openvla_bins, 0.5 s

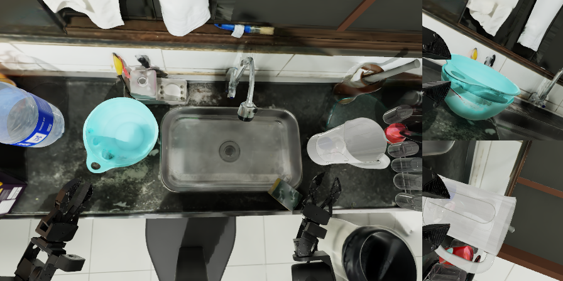R 405 129 763, 44 -88 15, 86 38 -33, 36. L -383 132 661, 34 -89 32, 33 43 84, 31. Camera 856, 9 -17 -98

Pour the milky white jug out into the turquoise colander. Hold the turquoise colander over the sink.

176 127 126 169 101 163 86 128 125 135 166 88 166 76
